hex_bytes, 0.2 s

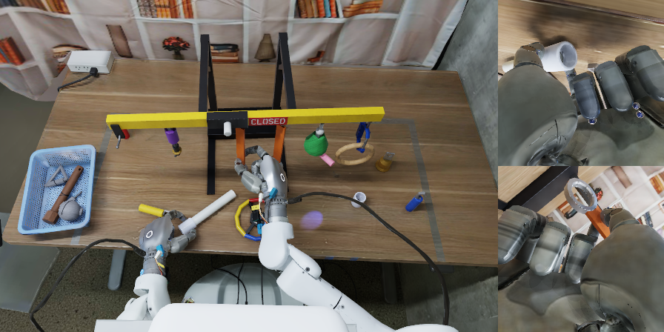R -23 826 498, -71 39 58, -63 -1 -77, 4, tips -48 -155 230, -49 -163 229, -27 -142 137, -6 -144 132, 16 -145 128. L -173 998 370, 45 81 38, -65 0 76, 31, tips -49 149 227, -48 191 228, -21 153 128, -1 156 123, 20 157 118. Camera 1015, 0 87 50, 100 0 0

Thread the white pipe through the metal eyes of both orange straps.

8148018037FF80E806F34800800800800800800800800800800800800800800800809807801800800800DCE800800800800800800800800800800800800800800800
